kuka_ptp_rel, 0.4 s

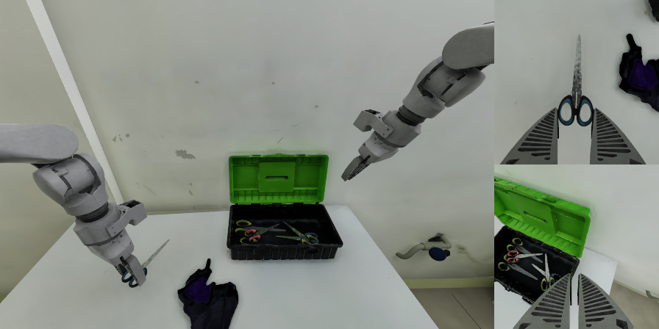R joints 92 -55 -146 -92 108 -57 11, 588 -305 261, 34 21 -92, 45 -89 -4, 12. L joints -89 72 156 -116 -117 63 20, 370 346 85, 2 -2 -100, -42 -91 1, 61. Base. Camera 46 26 626, 86 0 -50, -1 -100 -1

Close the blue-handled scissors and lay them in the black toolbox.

R: PTP_REL {A1 0.57, A2 -0.04, A3 0.97, A4 -0.98, A5 2.91, A6 0.89, A7 -3.39}
R: GRIP(11.5)
L: PTP_REL {A1 -2.61, A2 -0.83, A3 0.08, A4 -2.31, A5 10.50, A6 2.70, A7 -11.24}
L: GRIP(54.1)
